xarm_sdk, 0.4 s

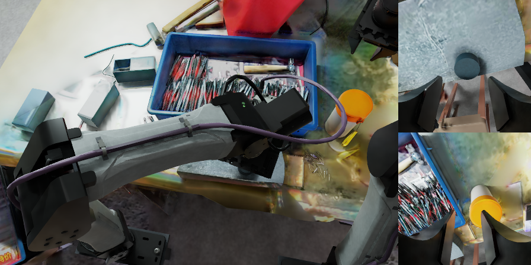R 451 -239 218, 38 -15 -91, -39 -92 -1, 35. L 210 -25 102, 32 -7 -94, -22 -98 -1, 65. Camera -6 -10 693, 42 15 -90, 18 -98 -8
right.set_servo_cartesian([451.4, -238.5, 218.1, -179.5, -24.4, -23.1])
right.set_gripper_position(343)
left.set_servo_cartesian([210.2, -25.0, 102.0, -179.6, -19.3, -12.9])
left.set_gripper_position(633)

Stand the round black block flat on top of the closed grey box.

right.set_gripper_position(354)
left.set_servo_cartesian([211.0, -26.7, 77.8, -179.4, -18.9, -13.0])
left.set_gripper_position(621)
